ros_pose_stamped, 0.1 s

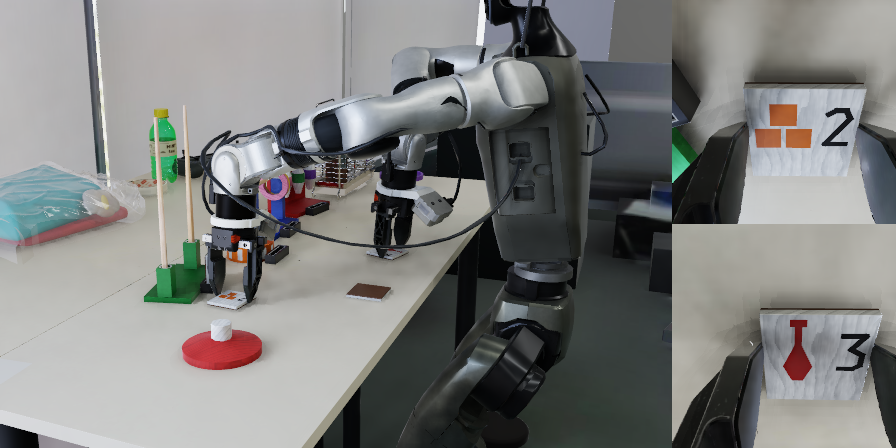R 192 8 13, 10 -3 -99, 30 95 0, 45. L 332 274 14, 1 11 -99, -99 10 0, 45. Camera -159 1178 400, 34 -90 -27, -93 -35 0
right_pose: {position: {x: 0.1919, y: 0.0076, z: 0.0135}, orientation: {x: 0.151, y: 0.987, z: -0.009, w: 0.053}}
right_gripper: {position: 0.0449}
left_pose: {position: {x: 0.3318, y: 0.2741, z: 0.0136}, orientation: {x: -0.669, y: 0.741, z: 0.037, w: 0.040}}
left_gripper: {position: 0.0450}

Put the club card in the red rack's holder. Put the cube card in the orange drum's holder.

right_pose: {position: {x: 0.1950, y: 0.0077, z: 0.0404}, orientation: {x: 0.191, y: 0.979, z: 0.031, w: 0.063}}
right_gripper: {position: 0.0341}
left_pose: {position: {x: 0.3218, y: 0.2712, z: 0.0373}, orientation: {x: -0.678, y: 0.734, z: 0.019, w: 0.040}}
left_gripper: {position: 0.0343}
